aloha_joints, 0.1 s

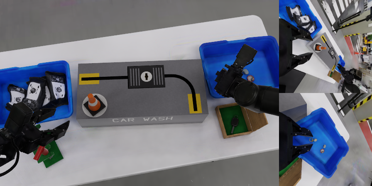R joints 99 -133 -63 -88 -145 -19 -57, 545 -348 68, 36 -36 -86, -70 -72 1, 33. L joints 48 85 37 -123 65 28 -21, 432 271 244, 48 -56 -68, -75 -66 1, 55. Camera 139 71 1118, 36 -6 -93, -16 -99 0
[0.838, 1.484, 0.650, -2.145, 1.132, 0.490, -0.364, 0.53, 1.731, -2.327, -1.103, -1.533, -2.534, -0.327, -0.999, 0.32]

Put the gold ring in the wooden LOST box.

[0.867, 1.682, 0.583, -2.039, 1.201, 0.299, -0.367, 0.54, 1.764, -2.378, -1.137, -1.481, -2.592, -0.407, -1.040, 0.31]
